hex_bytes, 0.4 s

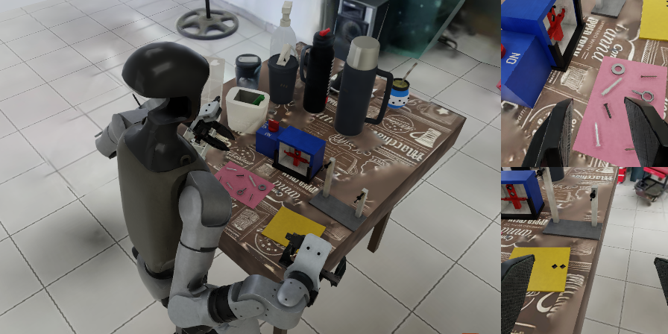R 139 708 477, 49 27 83, 85 6 -52, 82. L -57 752 838, 82 53 -22, -31 9 -95, 36. Camera 864, 0 71 70, 100 0 0

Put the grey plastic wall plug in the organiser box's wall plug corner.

8008008008008008000008068379086B674590AA39
